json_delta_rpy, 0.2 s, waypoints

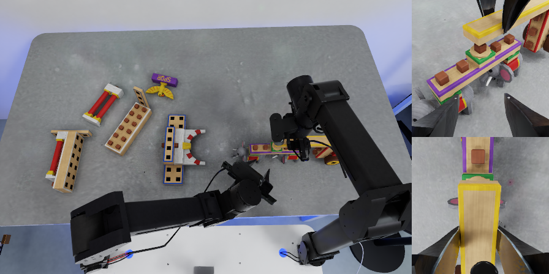R 304 -259 138, -1 0 -100, 100 1 -1, 31. L 232 -167 114, 68 -59 -43, -65 -76 0, 44. Camera 5 -8 847, 41 0 -91, -1 -100 0

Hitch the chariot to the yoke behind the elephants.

{"right": {"position": {"x": -0.5, "y": 0.0, "z": -6.4}, "rotation": {"roll": -0.6, "pitch": -0.6, "yaw": 0.0}, "grip": 0.00}, "left": {"rotation": {"roll": -0.1, "pitch": 0.1, "yaw": 0.0}, "grip": 0.51}}
